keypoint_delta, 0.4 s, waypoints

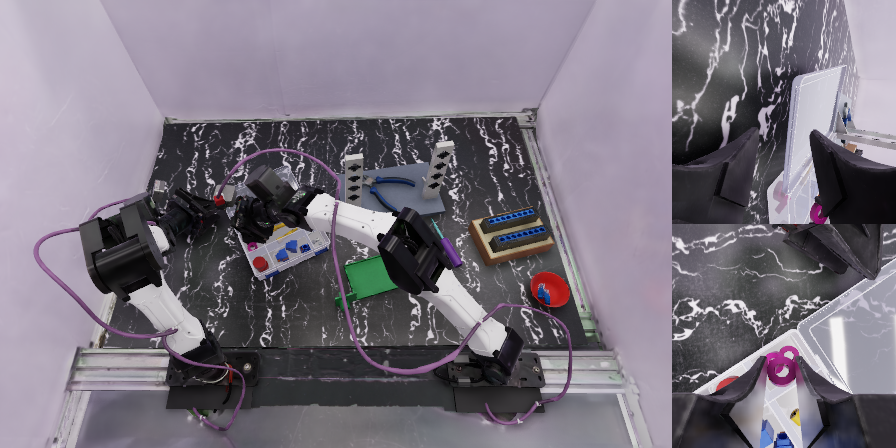R -239 867 494, -78 62 9, 10 -2 99, 25. L -334 893 579, 42 41 81, 45 -87 20, 45. Camera 939, -2 86 51, 100 2 0

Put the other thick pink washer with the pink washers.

R497515501504505513503506491 L500500500502496501498504499
